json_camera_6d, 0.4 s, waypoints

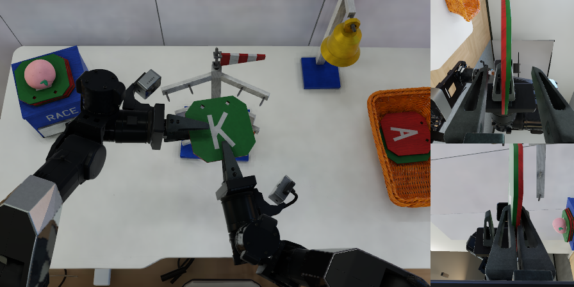R 19 10 783, -22 -94 25, -17 29 94, 6. L -29 -24 779, 98 4 17, 17 -29 -94, 45. Camera 1035, 0 -36 -93
{"right": {"position": [0.019, 0.010, 0.783], "rotation": [0.962, -0.165, 0.220, -0.166, 0.289, 0.943], "gripper": 0.006}, "left": {"position": [-0.029, -0.024, 0.779], "rotation": [-0.009, -0.957, 0.291, 0.175, -0.288, -0.941], "gripper": 0.045}}

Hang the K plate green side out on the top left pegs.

{"right": {"position": [0.019, 0.010, 0.783], "rotation": [0.961, -0.165, 0.220, -0.166, 0.289, 0.943], "gripper": 0.000}, "left": {"position": [-0.029, -0.023, 0.782], "rotation": [-0.015, -0.954, 0.299, 0.179, -0.297, -0.938], "gripper": 0.041}}
